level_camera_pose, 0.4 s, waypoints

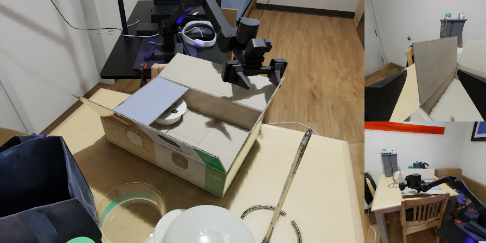R 219 380 601, 15 9 -98, -99 -5 -16, 86. Camera 562, 0 65 76, 100 1 0
R555595400515509402401495484086

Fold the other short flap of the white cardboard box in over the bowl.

R554596392514511402401495486086
